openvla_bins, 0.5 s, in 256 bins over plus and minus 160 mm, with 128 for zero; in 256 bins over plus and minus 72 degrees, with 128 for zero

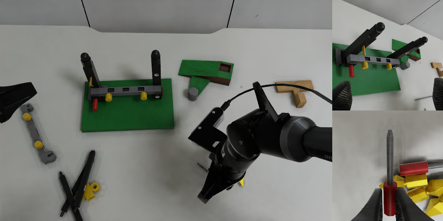R 112 146 658, -9 52 85, 66 -61 44, 10. L -250 -26 521, 55 -43 72, 73 -17 -66, 69. Camera 700, 0 -47 -89

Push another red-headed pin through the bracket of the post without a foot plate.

71 81 152 117 130 178 0 128 128 128 128 128 128 177
